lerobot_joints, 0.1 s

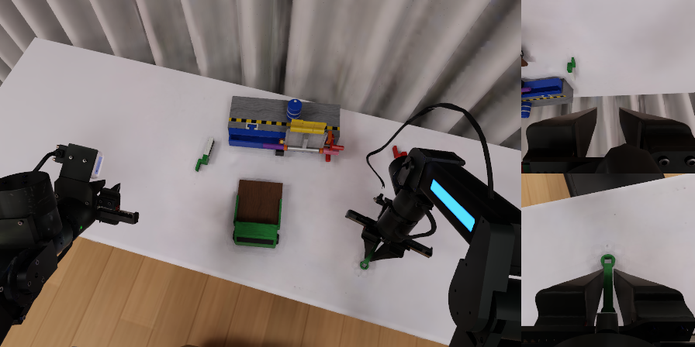R joints 3 136 91 -71 -9 19, 312 -195 38, -46 15 -88, 29 96 1, 9. L joints 13 61 32 -16 8 14, 305 304 200, 71 3 -70, 2 100 6, 24. Camera 149 6 763, 38 7 -92, 20 -98 0
{"right_j1.pos": 3.3, "right_j2.pos": 136.0, "right_j3.pos": 90.6, "right_j4.pos": -71.4, "right_j5.pos": -9.2, "right_j6.pos": 18.6, "right_grip.pos": 11, "left_j1.pos": 13.1, "left_j2.pos": 61.1, "left_j3.pos": 32.5, "left_j4.pos": -15.7, "left_j5.pos": 7.9, "left_j6.pos": 13.7, "left_grip.pos": 29}

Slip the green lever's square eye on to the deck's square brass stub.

{"right_j1.pos": 4.3, "right_j2.pos": 132.7, "right_j3.pos": 89.9, "right_j4.pos": -70.1, "right_j5.pos": -14.4, "right_j6.pos": 9.5, "right_grip.pos": 0, "left_j1.pos": 8.5, "left_j2.pos": 62.5, "left_j3.pos": 32.1, "left_j4.pos": -13.0, "left_j5.pos": 10.8, "left_j6.pos": 27.8, "left_grip.pos": 28}
